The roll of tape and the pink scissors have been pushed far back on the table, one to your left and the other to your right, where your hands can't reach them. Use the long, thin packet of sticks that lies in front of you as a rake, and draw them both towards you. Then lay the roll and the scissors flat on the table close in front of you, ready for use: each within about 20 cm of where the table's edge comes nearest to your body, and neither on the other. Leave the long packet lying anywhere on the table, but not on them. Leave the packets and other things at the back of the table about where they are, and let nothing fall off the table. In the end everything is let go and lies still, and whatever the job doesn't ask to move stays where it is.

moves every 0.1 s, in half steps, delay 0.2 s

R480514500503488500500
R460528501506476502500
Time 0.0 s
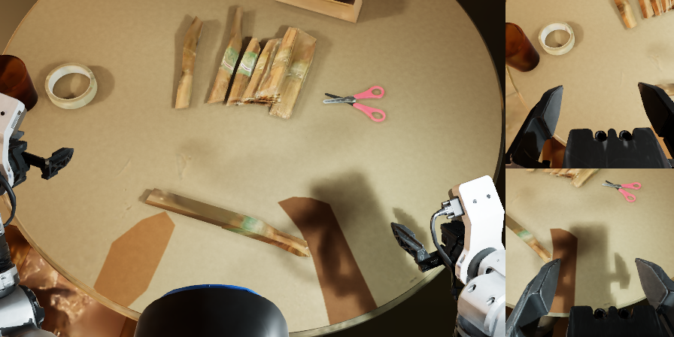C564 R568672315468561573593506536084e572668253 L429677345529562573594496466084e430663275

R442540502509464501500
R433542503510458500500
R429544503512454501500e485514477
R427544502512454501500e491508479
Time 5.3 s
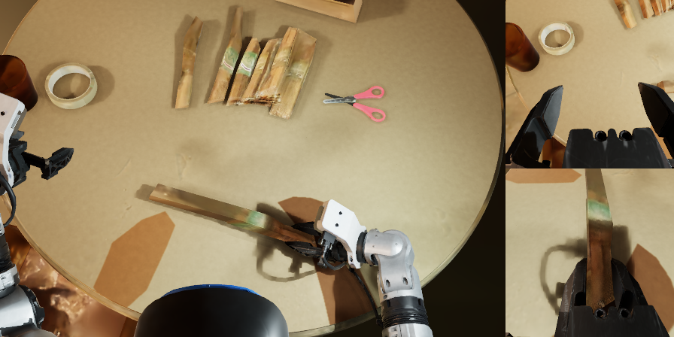C564 R527707319418549530535500594025e562676261 L429677345529562573594496466084e430663275

R583398553520512472490
R584402554521512471490
R589406555521514468490
R593410555519516464490
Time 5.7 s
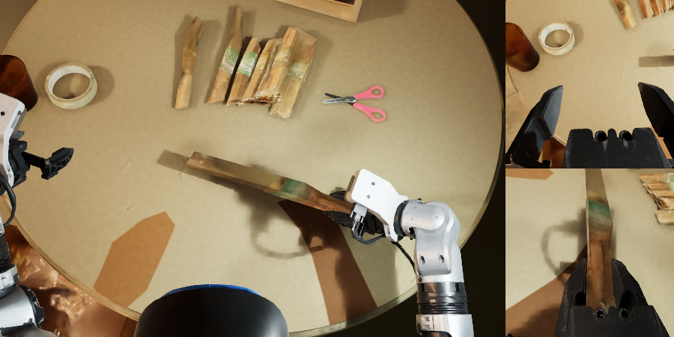C564 R543688329431560542539482590025e571666265 L429677345529562573594496466084e430663275

R596418552518516461490
R595424549517516460490
R592436540514518461490e517436517
R590444533514520461490e515440511
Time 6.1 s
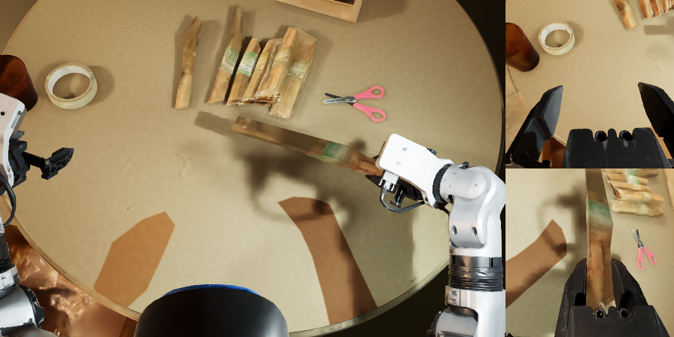C564 R558674338450568553539463584025e575656271 L429677345529562573594496466084e430663275

R582450527513522462490
R573450526511524464490
R570452523509528464490
R566456521507530463490
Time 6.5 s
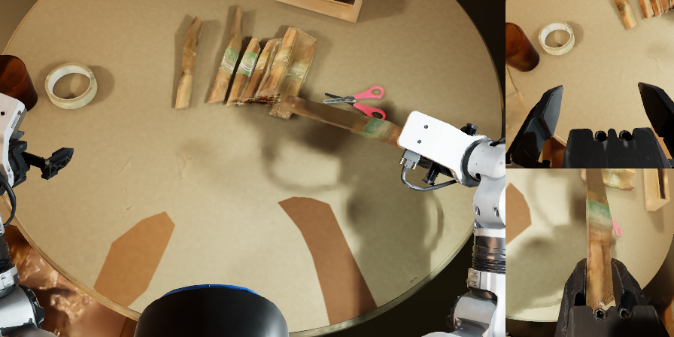C564 R572667344474574561538450578025e577647273 L429677345529562573594496466084e430663275

R554464517505528469490
R544470515505522476490
R532474511505516484490
R529476508505514486490
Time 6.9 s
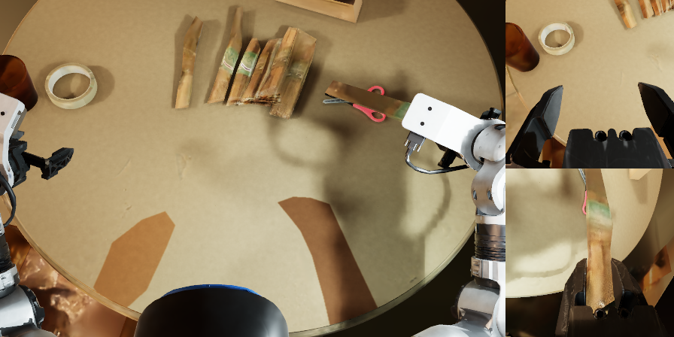C564 R580662347496577564539442572025e576643276 L429677345529562573594496466084e430663275

R527478507504512488490
R524476508504512488490
R523476509504512491490
R521480508504512491490
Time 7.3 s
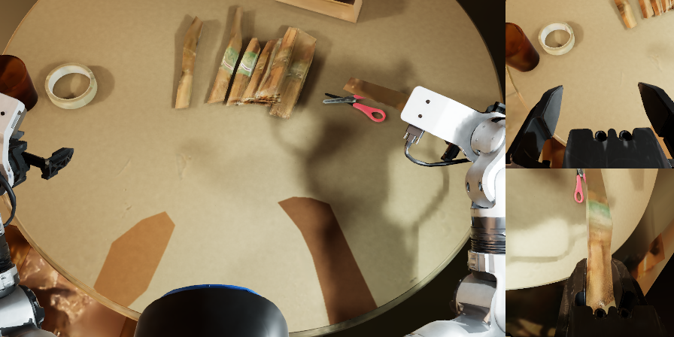C564 R583661348506577564538439570025e575642277 L429677345529562573594496466084e430663275

R516482505504508495490
R512484504502506497490
R508484503
R506484502
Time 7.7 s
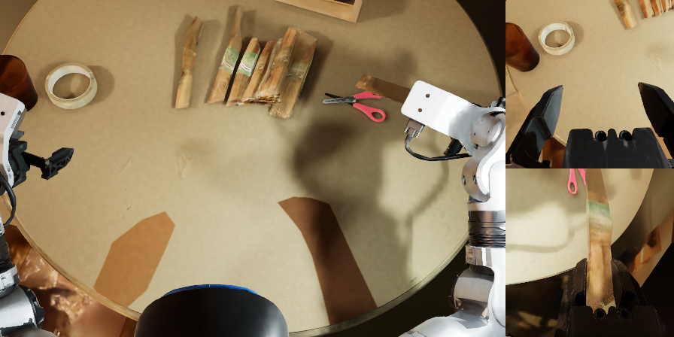C564 R584660349511577563538438569025e575641279 L429677345529562573594496466084e430663275

R506484502
R506484502506502499490
R506486502
R504488501
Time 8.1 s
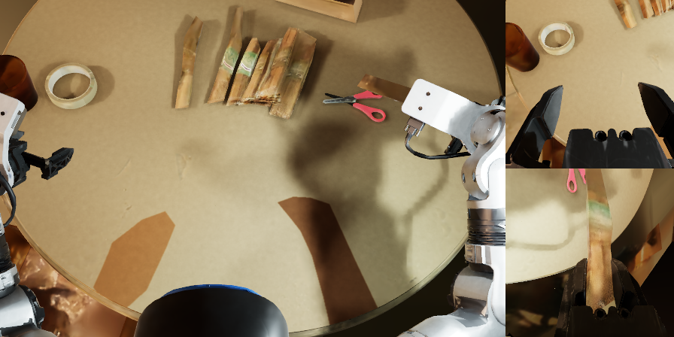C564 R585660349512577563539438568025e575641279 L429677345529562573594496466084e430663275

R503492500
R502494501
hold
hold
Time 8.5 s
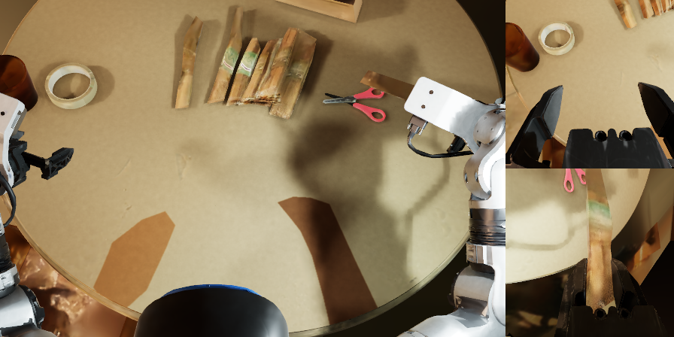C564 R585659349512576564539437567025e575641279 L429677345529562573594496466084e430663275

hold
hold
R520522502
R538542505502500501490
R531538505
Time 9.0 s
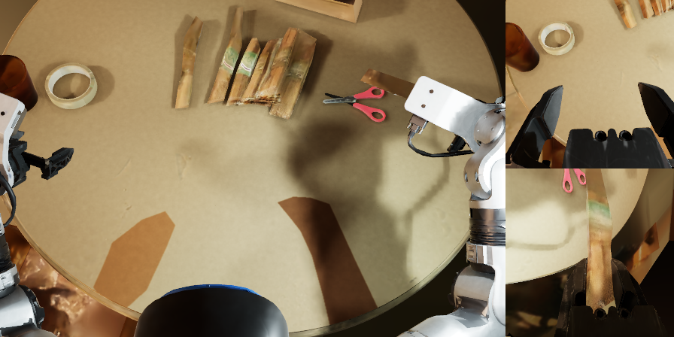C564 R587659349513575565539436566025e575641279 L429677345529562573594496466084e430663275

R519538509
R513538512
R516544512
R511536508
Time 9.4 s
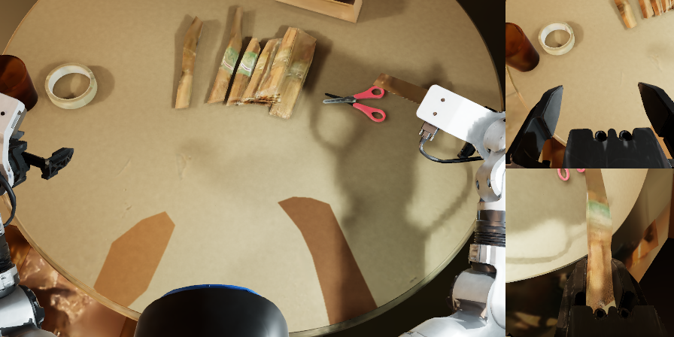C564 R592664350514575565539435566025e575642279 L429677345529562573594496466084e430663275

R506530509
R499526512
R497524510
R497522508
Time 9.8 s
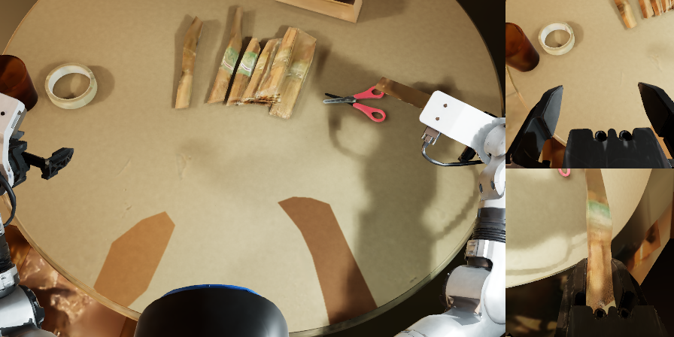C564 R595670352513575565540436565025e573644280 L429677345529562573594496466084e430663275

R495520506
R494520505
R495520504
R495518504
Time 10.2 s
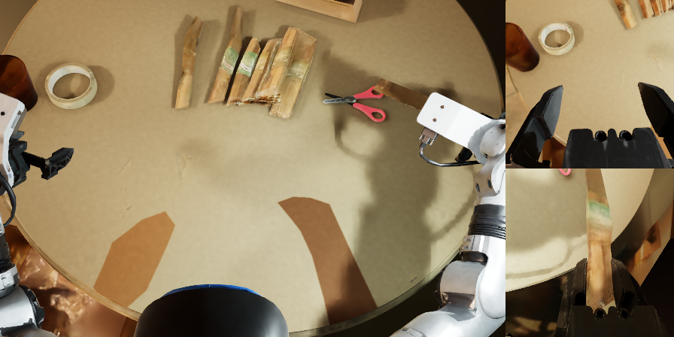C564 R595673353513575565540436565025e572645282 L429677345529562573594496466084e430663275

R494516501
R493512500
R493510500
R492508501
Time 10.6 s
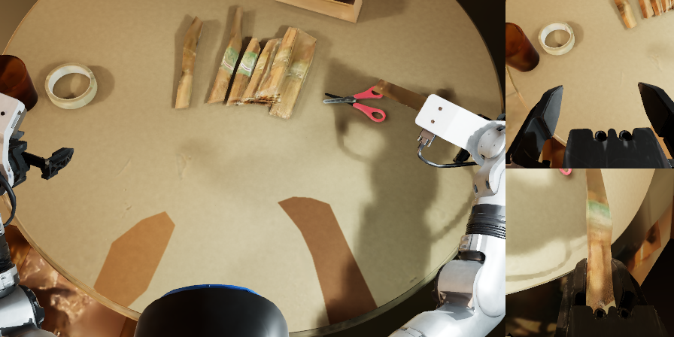C564 R595674354513575565540436565025e572645282 L429677345529562573594496466084e430663275

R493508500
R493508500
R494506501
R496506499
R497506498
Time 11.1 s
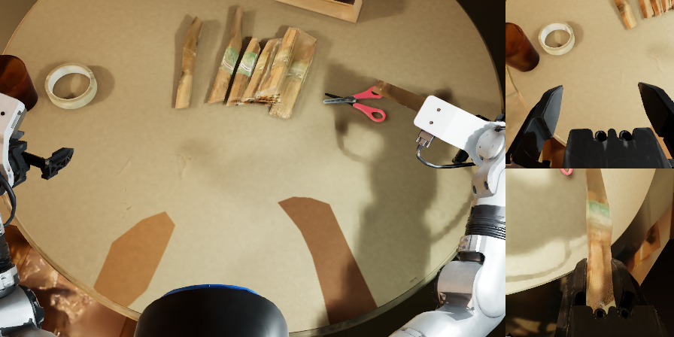C564 R595675354513574565539435565025e572645282 L429677345529562573594496466084e430663275

R497504498
R498504499
R498504499
hold
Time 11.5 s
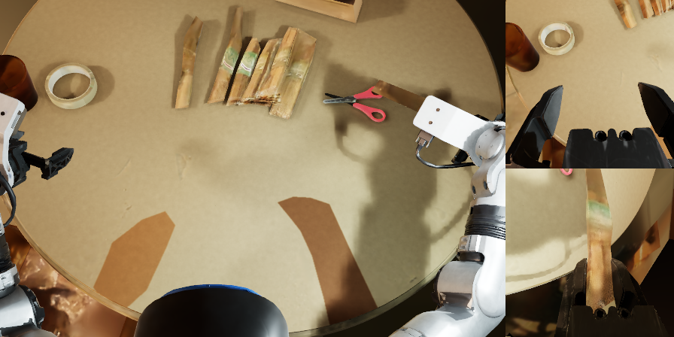C564 R595675354513574566539435566025e572645282 L429677345529562573594496466084e430663275

hold
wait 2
R498506489499496502490
R500508480499494502490
R498508472498490503490
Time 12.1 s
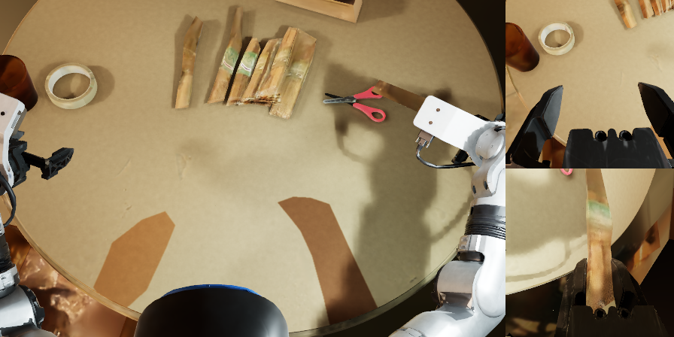C564 R595675354513574566539435565025e573646281 L429677345529562573594496466084e430663275

R495506469496490502490
R495504469496490502490
R492504470499490502490
R493504463498488503490
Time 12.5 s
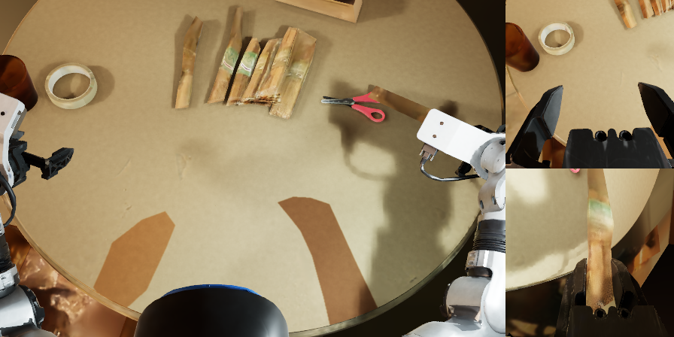C564 R595676349510574566537436567025e575647277 L429677345529562573594496466084e430663275

R490502456496486502490
R485500452496482502490
R481500451496482502490
R477502454496482502490
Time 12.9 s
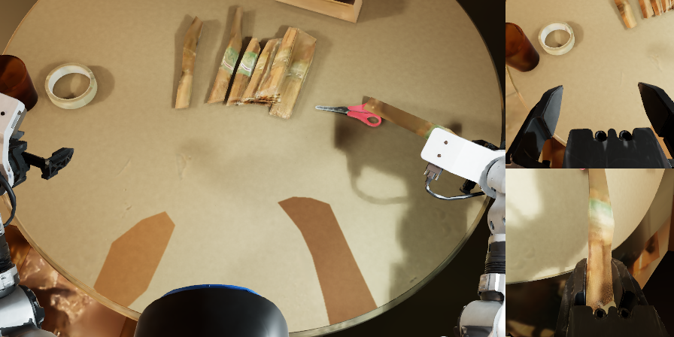C564 R595677342505575566533436570025e578647269 L429677345529562573594496466084e430663275

R476502455496482502490
R476500455496480502490
R476500455496480502490
R474498454497480500490
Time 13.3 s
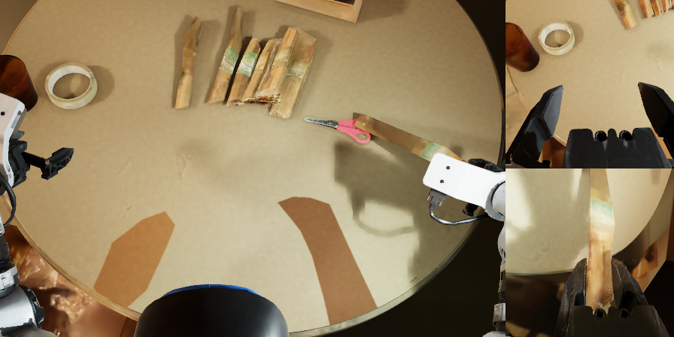C564 R592678334498575566528437572025e581646260 L429677345529562573594496466084e430663275

R475496457497480500490
R475496457497480500490
R475494457498480499490
R476492458498482499490
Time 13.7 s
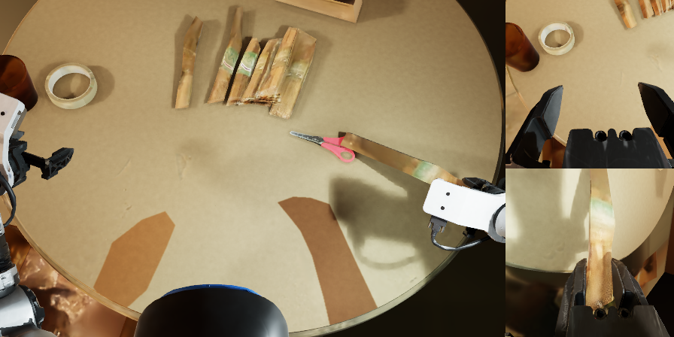C564 R589679327491576565522438575026e582645253 L429677345529562573594496466084e430663275

R475492460498482499490
R477492461498482499490
R478492459500482497490
R479492460500482497490
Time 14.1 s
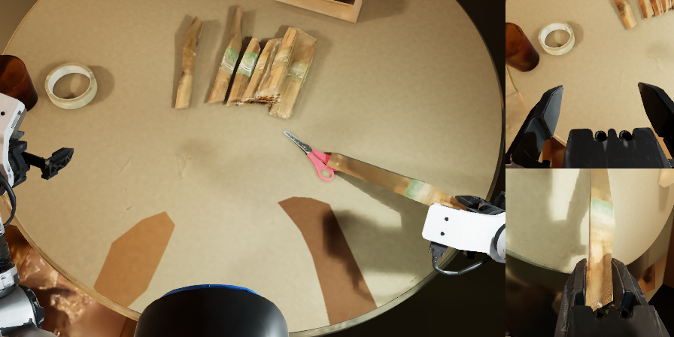C564 R585679319484576563515439578026e582645247 L429677345529562573594496466084e430663275

R479492460500482497490
R481492461500482497490
R481492461501482498490
R479492460501482498490
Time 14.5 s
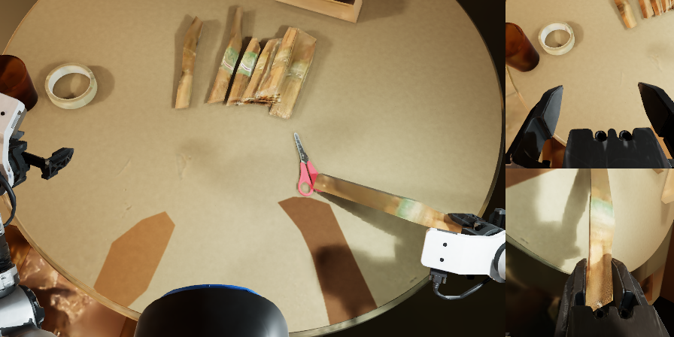C564 R582679313479576561509439579026e581646242 L429677345529562573594496466084e430663275

R479490460501482498490
R480490463502482497490
R480490463502484497490
R480490463502484497490
